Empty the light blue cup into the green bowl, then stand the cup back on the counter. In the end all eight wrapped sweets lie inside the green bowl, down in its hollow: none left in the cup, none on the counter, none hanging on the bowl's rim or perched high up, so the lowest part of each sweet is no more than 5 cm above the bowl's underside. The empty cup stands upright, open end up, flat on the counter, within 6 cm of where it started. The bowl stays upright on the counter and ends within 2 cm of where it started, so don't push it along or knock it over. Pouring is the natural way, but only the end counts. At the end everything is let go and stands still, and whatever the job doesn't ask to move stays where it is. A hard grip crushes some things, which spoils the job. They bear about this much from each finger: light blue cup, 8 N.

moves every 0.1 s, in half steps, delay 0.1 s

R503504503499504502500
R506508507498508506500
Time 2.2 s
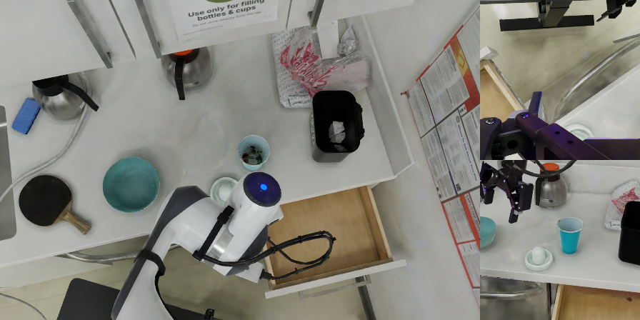C575 R491771271477595480407485535089e447669187

R511518515496516511500
R518524524493526517500
R530536539491538524500
R538544547488546532500
R547554557483556538500
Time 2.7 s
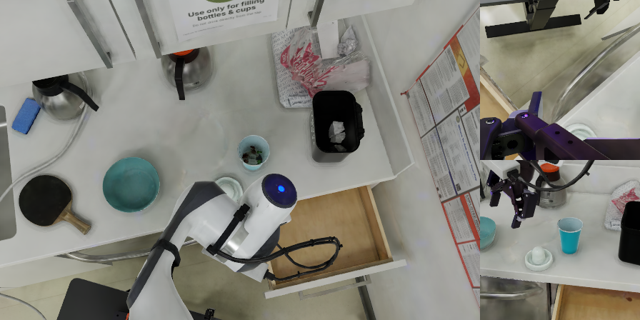C575 R492775273467593483414478546089e450670194

R553562563479562543500
R557566569478564545500
R559570574477566547500
R560570577477566547500
R560568577477566547500
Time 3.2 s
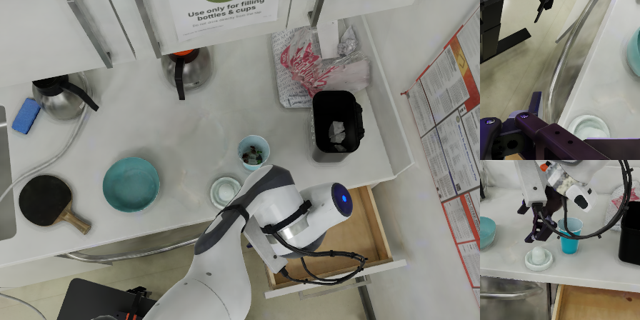C575 R500787283439579494446464576089e463678215

R561566575477564549500
R561564575479564550500
R559564579479564550500
R558566583479564548500
R555570590480564550500
